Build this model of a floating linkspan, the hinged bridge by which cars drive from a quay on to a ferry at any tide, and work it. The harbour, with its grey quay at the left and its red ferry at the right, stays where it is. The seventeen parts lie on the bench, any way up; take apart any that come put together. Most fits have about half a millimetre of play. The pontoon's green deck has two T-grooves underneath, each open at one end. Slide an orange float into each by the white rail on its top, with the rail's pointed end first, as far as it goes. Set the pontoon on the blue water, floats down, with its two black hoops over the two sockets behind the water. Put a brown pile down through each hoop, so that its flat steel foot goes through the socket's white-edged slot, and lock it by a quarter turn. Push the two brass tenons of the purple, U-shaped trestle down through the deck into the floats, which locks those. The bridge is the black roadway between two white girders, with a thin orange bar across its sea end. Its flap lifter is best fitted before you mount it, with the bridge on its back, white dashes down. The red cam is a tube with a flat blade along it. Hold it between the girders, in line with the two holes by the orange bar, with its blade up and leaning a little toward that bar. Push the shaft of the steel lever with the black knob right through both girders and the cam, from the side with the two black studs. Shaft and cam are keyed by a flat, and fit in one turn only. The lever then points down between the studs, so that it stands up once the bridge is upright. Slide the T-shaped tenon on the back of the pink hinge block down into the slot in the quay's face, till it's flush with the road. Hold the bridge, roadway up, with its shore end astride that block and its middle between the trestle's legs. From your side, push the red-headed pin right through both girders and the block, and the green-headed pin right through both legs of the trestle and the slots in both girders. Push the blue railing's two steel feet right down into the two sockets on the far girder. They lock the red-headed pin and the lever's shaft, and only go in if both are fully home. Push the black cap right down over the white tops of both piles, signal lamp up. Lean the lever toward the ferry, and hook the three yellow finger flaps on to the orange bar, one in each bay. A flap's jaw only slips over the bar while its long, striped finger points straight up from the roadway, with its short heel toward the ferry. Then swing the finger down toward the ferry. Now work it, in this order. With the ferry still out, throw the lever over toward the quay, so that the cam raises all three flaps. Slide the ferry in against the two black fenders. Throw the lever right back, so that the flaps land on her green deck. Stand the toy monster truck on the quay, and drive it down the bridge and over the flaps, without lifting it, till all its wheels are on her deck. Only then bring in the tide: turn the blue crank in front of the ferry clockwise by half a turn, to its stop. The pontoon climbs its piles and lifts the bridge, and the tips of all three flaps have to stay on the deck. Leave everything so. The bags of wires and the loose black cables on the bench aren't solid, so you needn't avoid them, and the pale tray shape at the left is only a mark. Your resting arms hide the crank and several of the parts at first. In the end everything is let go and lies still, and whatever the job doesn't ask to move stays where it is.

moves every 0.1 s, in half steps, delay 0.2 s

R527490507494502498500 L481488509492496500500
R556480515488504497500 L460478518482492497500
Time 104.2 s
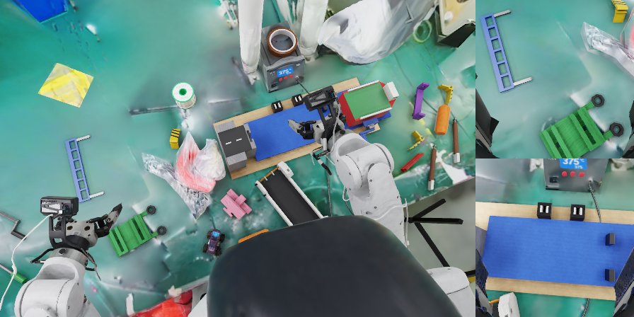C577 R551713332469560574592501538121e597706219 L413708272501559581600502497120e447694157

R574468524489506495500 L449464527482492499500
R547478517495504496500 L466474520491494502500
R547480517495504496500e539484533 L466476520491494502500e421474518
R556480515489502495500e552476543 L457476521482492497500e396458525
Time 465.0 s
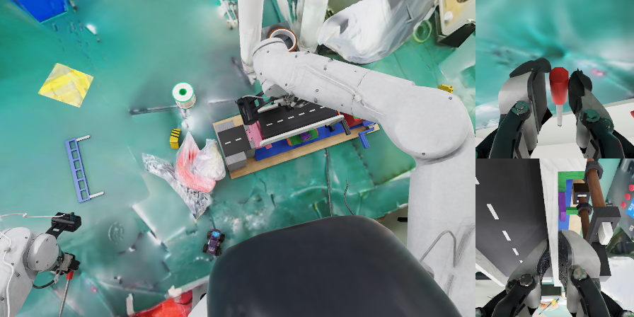C577 R538719339525597508471500596007e577623289 L388745232493597479597501475016e388635183

L568458531506526500500
L561462527504524499500
L542476520502516499500
L542478522504518501500
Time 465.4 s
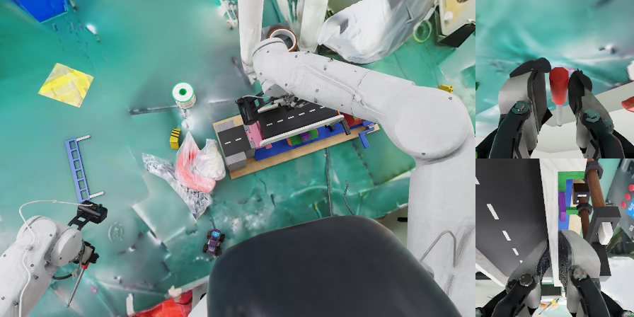C577 R538719339525597508471500596007e577623289 L402736238490598484591502458016e388635184

L551472524504524501500
L566466531504528499500
L538478519502516501500
L541478517504514501500
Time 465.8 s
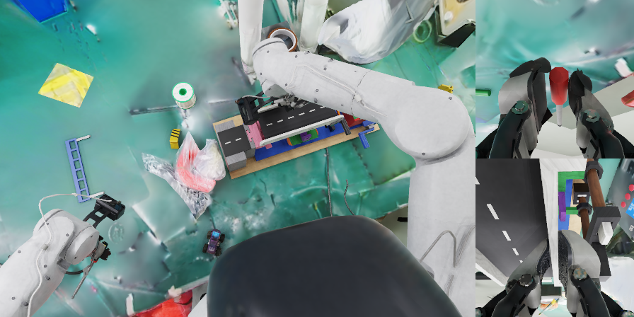C577 R538719339525597508471500596007e577623289 L412731243487598487583504445016e388635187

L550472522504518501500
L567468529504524499500
L542480520502514499500
L545480518502514499500
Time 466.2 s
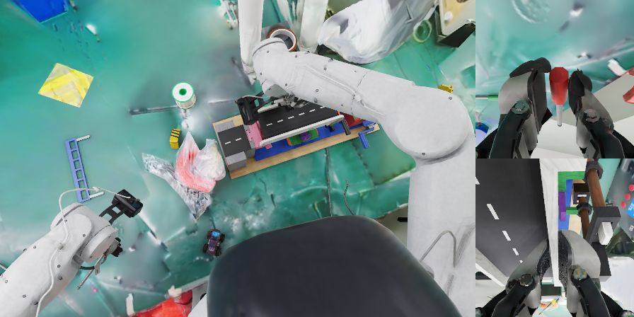C577 R538719339525597508471500596007e577623289 L421725247485598491576505435016e388636192

L552474521502516501500
L569468527504522501500
L544480520502514501500
L545482518502514499500
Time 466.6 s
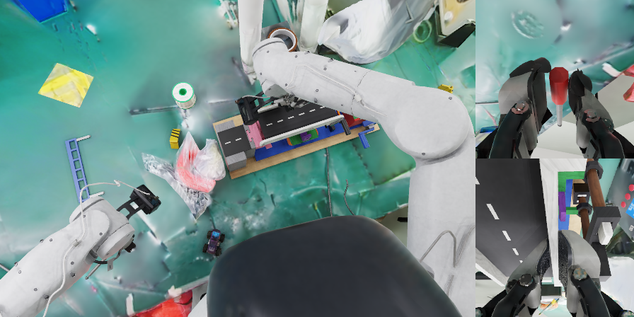C577 R538719339525597508471500596007e577623289 L431721250484598494569507427016e389637200

L554476521504518501500
L568472525504524501500
L539482517502516501500
L539484517504520501500
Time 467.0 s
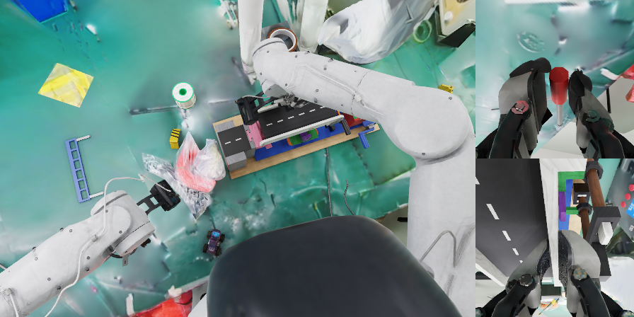C577 R538719339525597508471500596007e577623289 L442716255484599498559508420016e391636210

L553482519504528501500e523474560
L552484516502526501500e523468558
L549484518503526503500
L559482520503532503500
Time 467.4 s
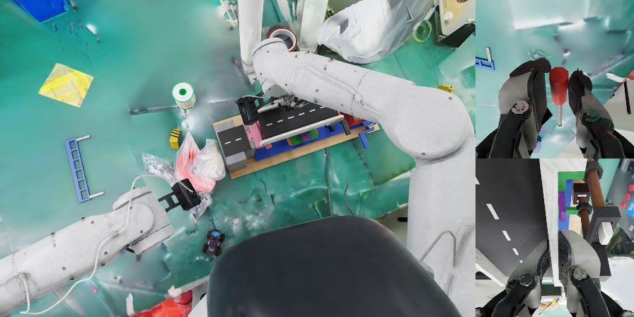C577 R538719339525597508471500596007e577623289 L451713258483599502546510412016e395632221

L546488515504526501500
L547488517504524499500e533466546
L561486521504528501500e544458558
L552486521503526503500
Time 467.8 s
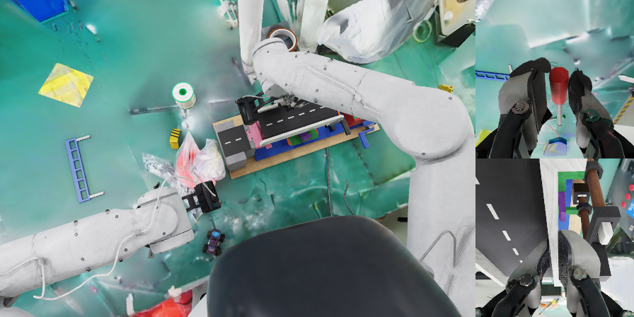C577 R538719339525597508471500596007e577623289 L462710261484598508529512405016e401629231

L553492519504524501500
L563492521504526501500e555470550
L569490521504528501500e564460553
L565494522505530504500
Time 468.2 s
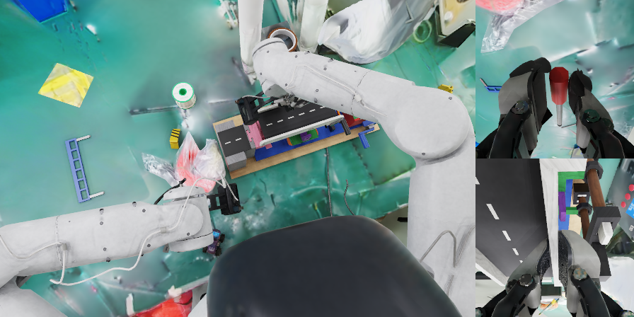C577 R538719339525597508471500596007e577623289 L474708265486598513511515402016e410624241

L569498521506532502500
L552500514504524501500
L548502513504526501500e551464524
L554504515504534501500e560456525
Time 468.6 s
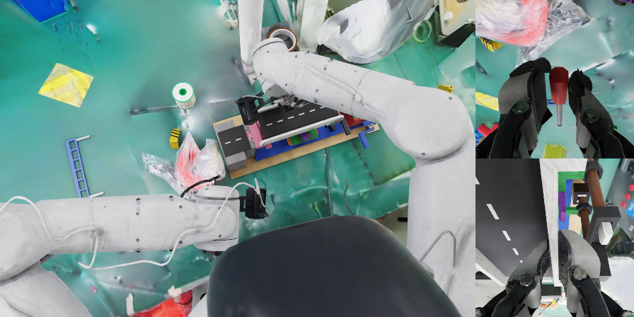C577 R538719339525597508471500596007e577623289 L486707269487597519491518402016e421618249

L554506515505540504500
L554510515505540504500
L561518511506538502500
L566524510506536502500e560500523
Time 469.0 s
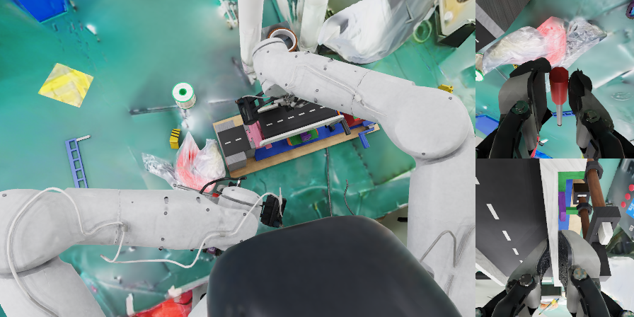C577 R538719339525597508471500596007e577623289 L496708271492597525468521408016e430614253

L541518503501522502500e544492514
L538520506501522502500
L553528510504530501500
L545528502502524501500
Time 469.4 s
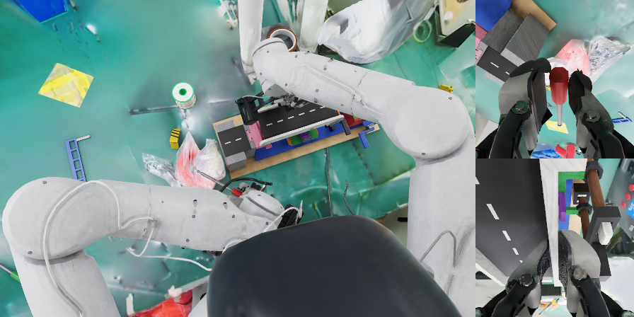C577 R538719339525597508471500596007e577623289 L508712274498596529447524419016e441615258

L539530500503524503500
L545536504505534504500
L546542498503540503500
L540542497503538503500e522538510
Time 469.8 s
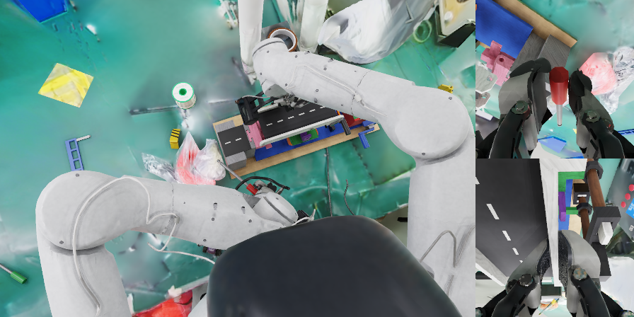C577 R538719339525597508471500596007e577623289 L519718275504594533430526434016e448619260

L538544496504536501500e521540508
L537544494502534501500
L520530495501522502500
L514526495501514502500
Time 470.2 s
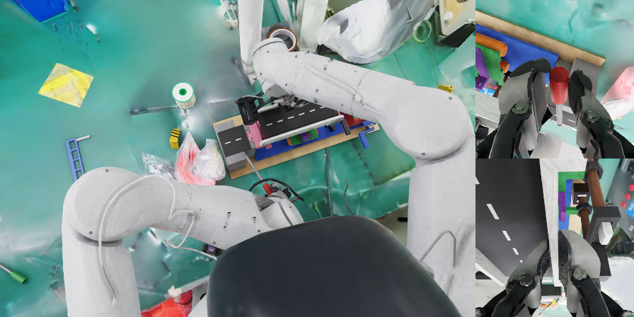C577 R538719339525597508471500596007e577623289 L527725275512593534414527456016e453624262

L516528496502514501500
L514528495499512502500e508528502
L511522497499508502500e504528501
L511518497500506500500
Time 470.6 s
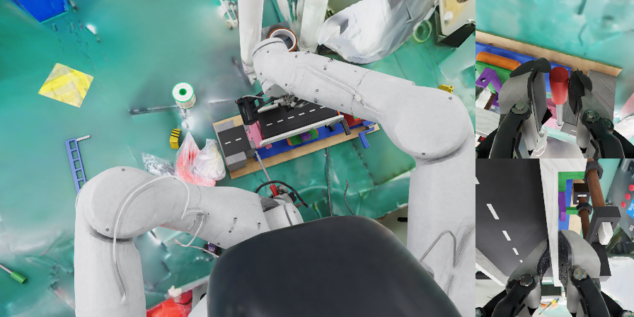C577 R538719339525597508471500596007e577623289 L530730274514593534410527465016e456627262

L512514495500506500500
L507514496500506500500
L507512498500506500500
L505512497500506500500
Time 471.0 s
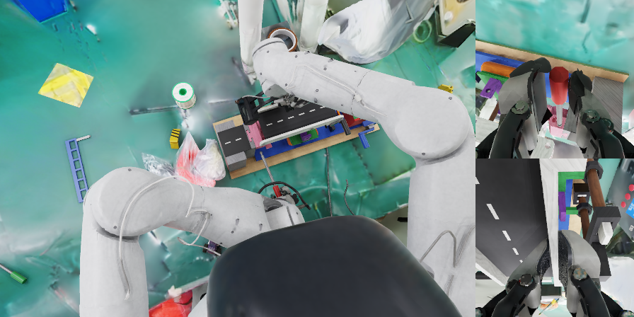C577 R538719339525597508471500596007e577623289 L532733274516593533409527469016e457631262

L505512497502506501500e500520500
L502510499e498518499
L501506498
L502500501
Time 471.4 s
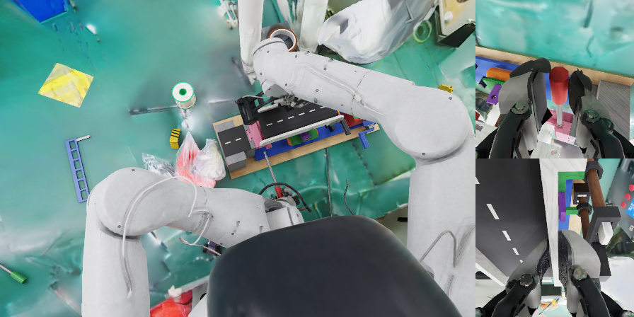C577 R538719339525597508471500596007e577623289 L533735273517593533408527473016e457632262

hold
hold
R504514499508498502495
R509528498515498504495
R510530494508500502495
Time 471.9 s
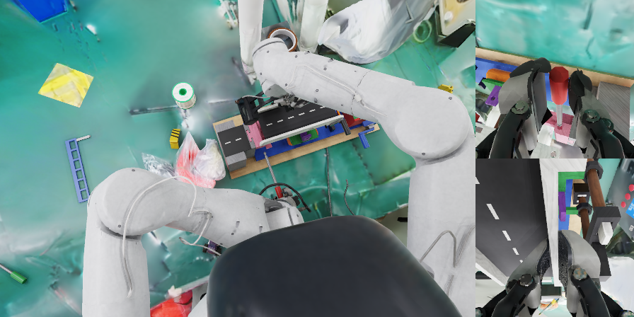C577 R538720340524596511470497595007e578623289 L533735273517593533408527473016e457633262

R505524495
R501514502
R500506506
R500506506494500498495
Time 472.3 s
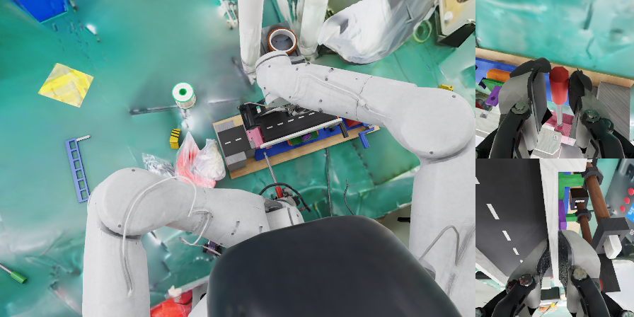C577 R538724339523596514470493595007e580625290 L533735273517593533408527473016e457633262

R500510506488500497495
R501514504491500495495
R501516504493500496495
R501518502494502500495
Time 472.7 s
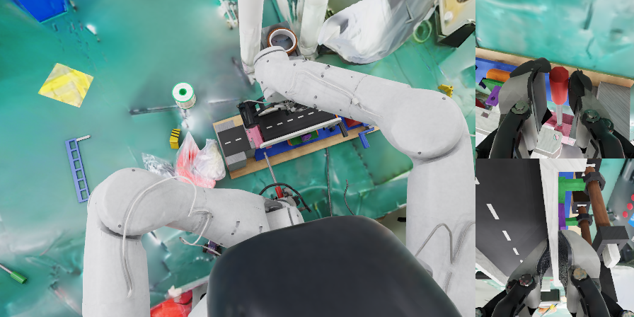C577 R538726340524597509470499595007e577627290 L533735273517593533408527473016e457633262

R504520501497502503495
R502520501498500506495
R504518501498500508495
R502514499498500508495
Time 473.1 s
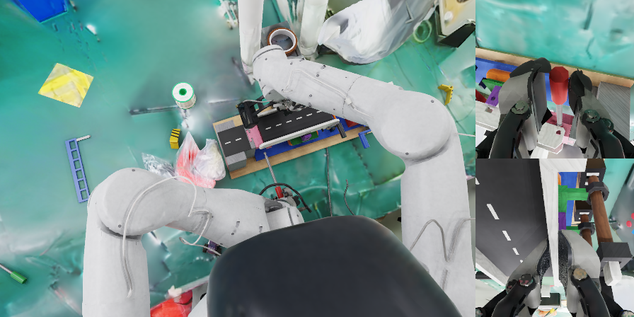C577 R538730340523597506470502595007e576630290 L533735273517593533408527473016e457633262

R502512499498502508495
R502514501498500508495
R502514501498500508495
R502508499
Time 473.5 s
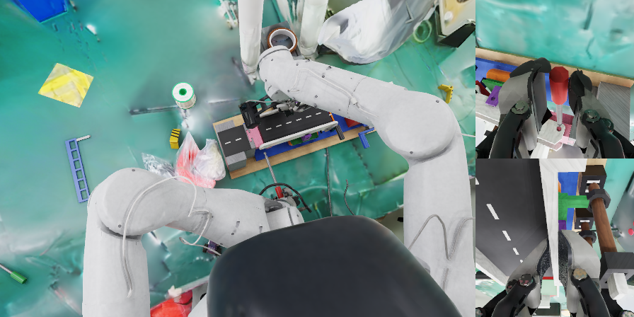C577 R538732340517598504470501595007e578631291 L533735273517593533408527473016e457633262

hold
hold
hold
hold
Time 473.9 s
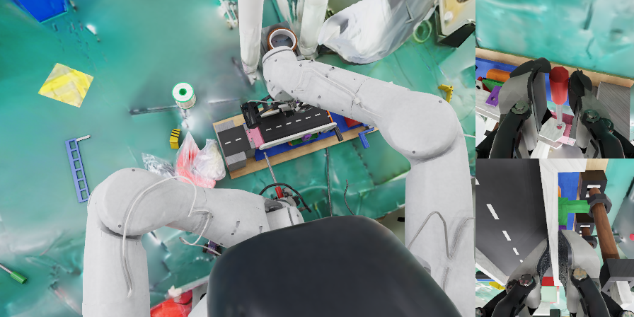C577 R538733340515599504470501595007e580632291 L533735273517593533408527473016e457633262

L498500506
R500500500499500498495 L497500510
L496500514
L494500515
L495500511
L496500505
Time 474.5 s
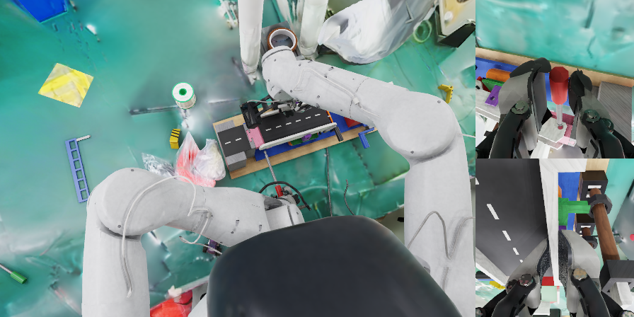C577 R538733340516599503470502595007e579632291 L533735275518593533408527473016e457633262

hold
L496500505
L496500507
L495500509
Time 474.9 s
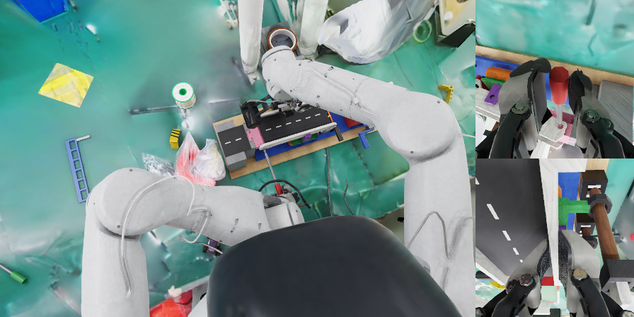C577 R538733340516599503470502595007e579632291 L533735276518593533408527473016e456633262

L495502509
L495502509
L492500512
Re494490498 L493500511
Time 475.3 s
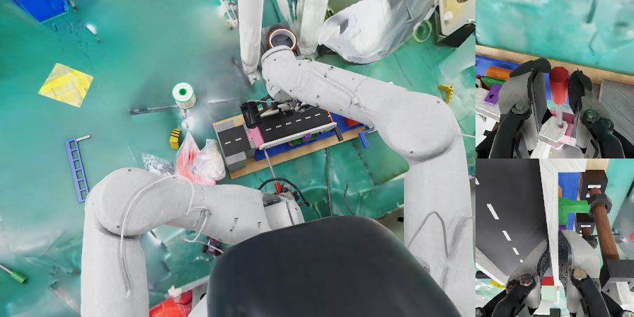C577 R538733340516599503470502595007e579632291 L533735276518593533408527473016e456633262

Re494490498 L495500509
hold
hold
hold
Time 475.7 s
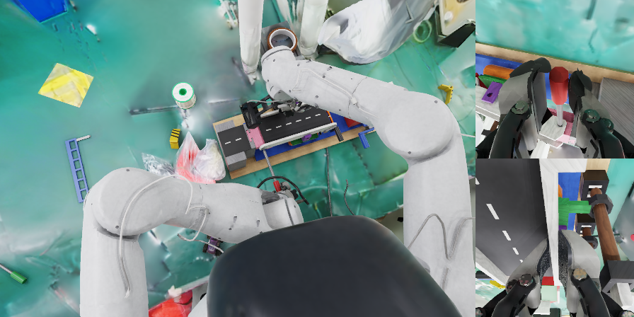C577 R538733340517599503470502595007e578631291 L532735278518593533408527473016e456633262

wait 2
L498502499504498501500
L500502500
L502502494
L500500500
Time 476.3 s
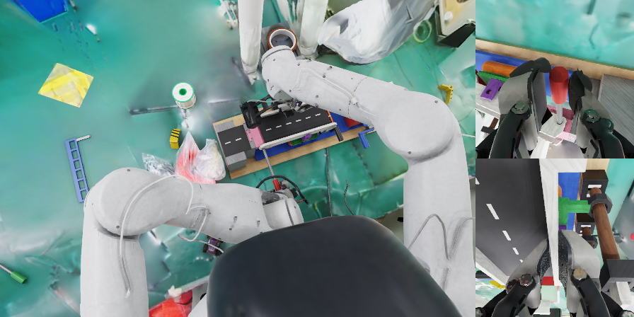C577 R538733340516599503470502595007e578631291 L532735278517592535408527472016e456633262

L499500504
L498500508
L495500509
L495500511
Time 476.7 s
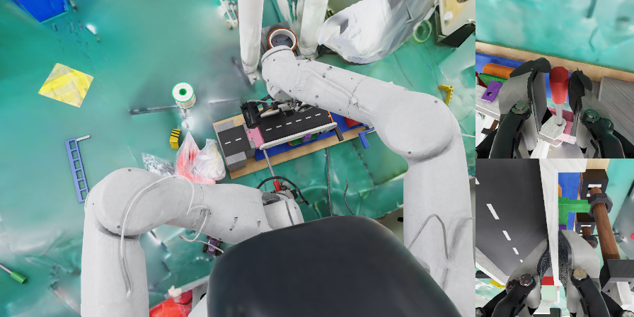C577 R539733340517599503470502595007e578631291 L532735278517592534408527472016e456633262

L495500511
L495498509
L496498507
L498500506
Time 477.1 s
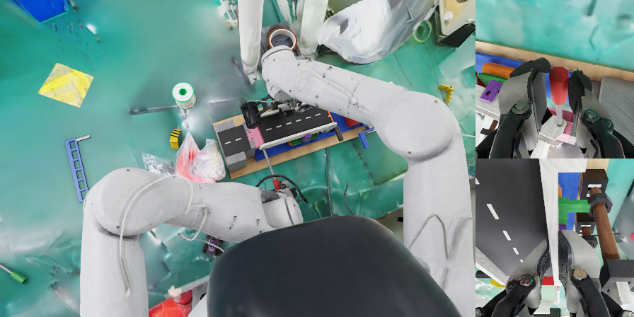C577 R539733340517599503470502595007e578631291 L532735279517592534408527472016e456633262

L498500506
L499500504
hold
hold
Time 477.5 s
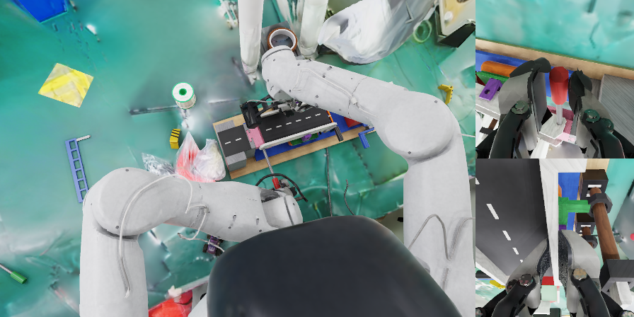C577 R538733340516599503470502595007e578631291 L532735280517592534408527472016e456632262

hold
hold
R500500500499500502495
R500502500499500504495
R500504500498500506495
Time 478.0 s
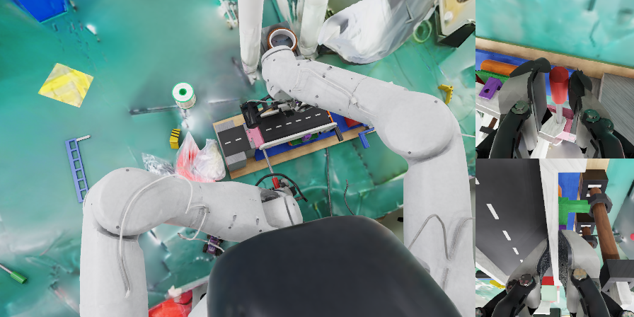C577 R538733340516599503470502595007e578631291 L531735280517592535408527472016e456632262

R500504500
R500504500499500504514
R500502500499500502511
R500502500499500502507
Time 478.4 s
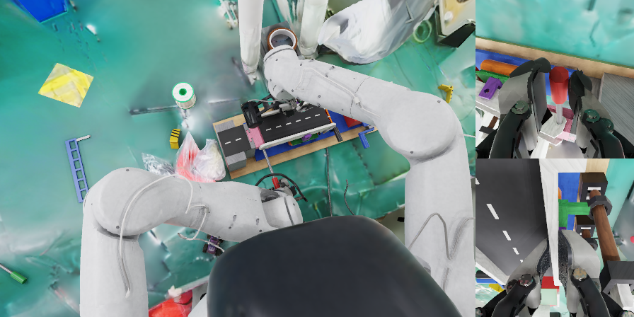C577 R538734340514599503470502595009e579631291 L531735280517592535408527472016e456633262

hold
hold
hold
hold
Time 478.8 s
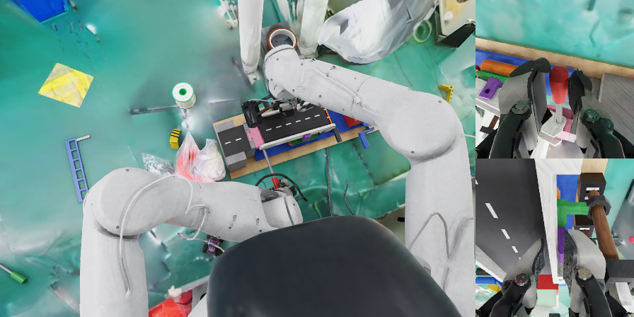C577 R538734340513599503470501595017e580632291 L531735280517592535408527472016e456632262

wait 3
L498500506498500499508
L495498509
L494498515
L493498519
L492498523
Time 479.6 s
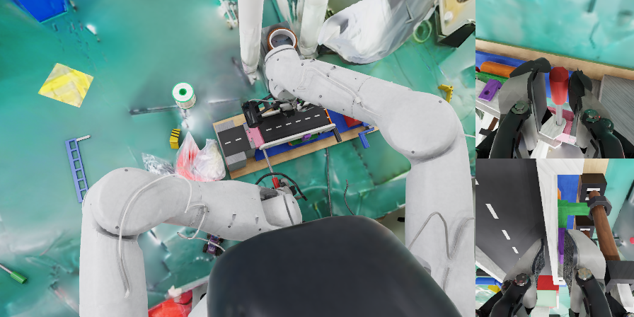C577 R538734340513599502470502595017e580632291 L531735281517593533408527472016e455632262

L492498523
L491498516
L492500514
L493500517
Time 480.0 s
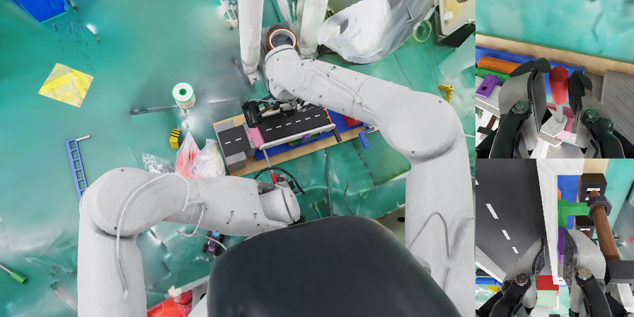C577 R538734340513599502470502595017e580632291 L530735284517593534408527472016e455632262

L493500519
L491498516
L491498516e504486499
L491498518e506486500
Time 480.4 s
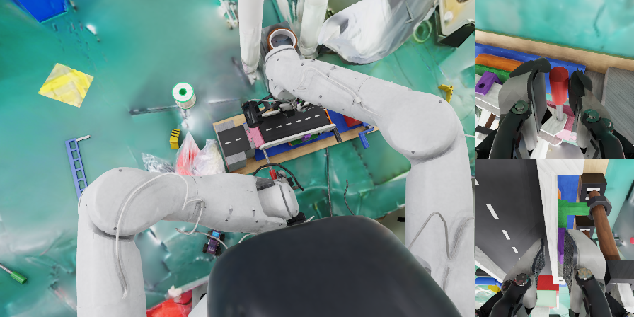C577 R538734340513599502470502595017e580632291 L530735286517593533408527472016e454631262

L494498515
L498500508
L498500506
hold
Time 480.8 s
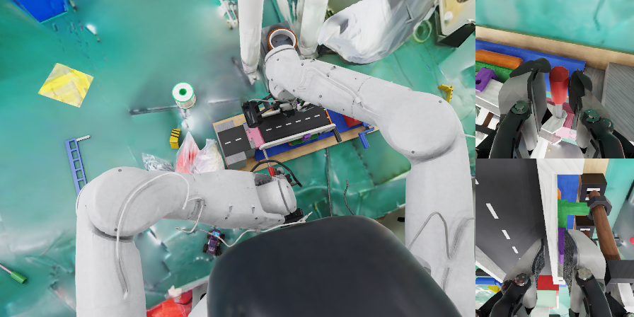C577 R538734340513599502470502595017e580632291 L529735288517593534408527472016e455630262

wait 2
L498500508
L497500512
L493500517
L492500521
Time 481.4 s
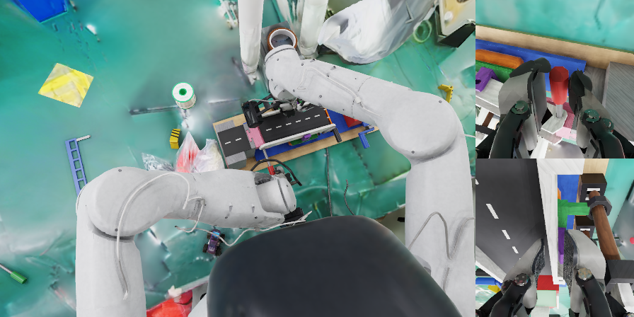C577 R538734340513599502470502595017e580632291 L529735289517593534408527472016e455629262

L491498525
L488498528
L487496532
L487496532
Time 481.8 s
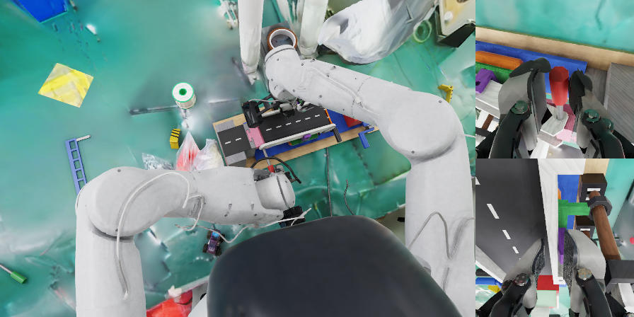C577 R538734340513599502470502595017e580632291 L529736290518593532408527473016e455629262

L487496532506498502500
L487496532
L488496530
L489496526
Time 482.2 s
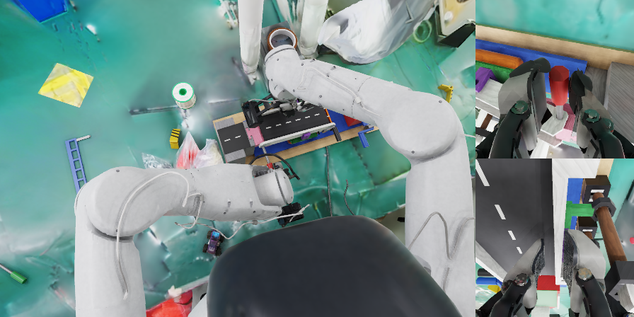C577 R538734340513599503470502595017e580632291 L528736292518593532408527473016e454629262

L489494524
L490494522
L490494522
L496498507
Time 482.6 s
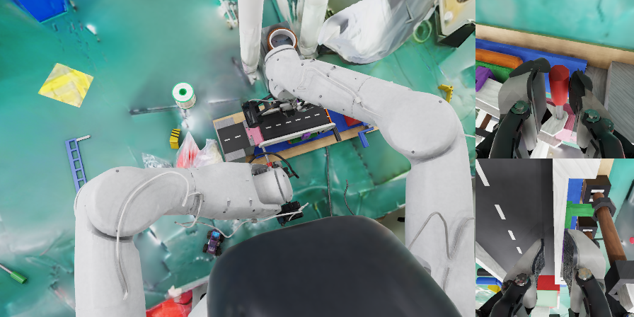C577 R538734340513599503470501595017e580632291 L527735295517593534408527473016e454629262

hold
hold
L497500510
L495500517
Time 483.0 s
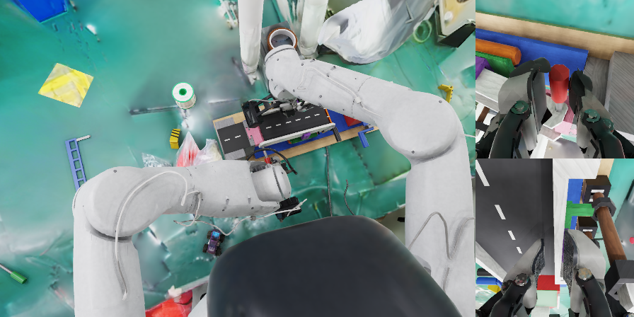C577 R538734340513599503470501595017e580632291 L526735296517592534408527472016e454629262

L493498517
L494500513498500508500
L494500513496500514500
L497498512497500510500
